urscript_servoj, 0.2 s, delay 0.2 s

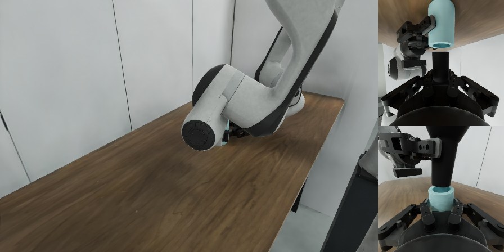R joints 3 22 8 -146 128 110 142, 480 16 43, 50 85 -17, 86 -51 1, 59. L joints -14 4 10 -148 -110 110 -71, 481 16 154, 37 -91 -16, 93 38 0, 41. Camera 129 636 447, 54 -69 -48, -79 -61 -1
servoj([0.0489, 0.3910, 0.1377, -2.5417, 2.2420, 1.9173, 2.4838]) # right
rq_move(77) # right
servoj([-0.2441, 0.0777, 0.1662, -2.5861, -1.9239, 1.9138, -1.2455]) # left
rq_move(132) # left

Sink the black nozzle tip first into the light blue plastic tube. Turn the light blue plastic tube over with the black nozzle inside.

servoj([0.0489, 0.3978, 0.1356, -2.5397, 2.2380, 1.9172, 2.4815]) # right
rq_move(198) # right
servoj([-0.2304, 0.0974, 0.1647, -2.5821, -1.9167, 1.9009, -1.2312]) # left
rq_move(253) # left
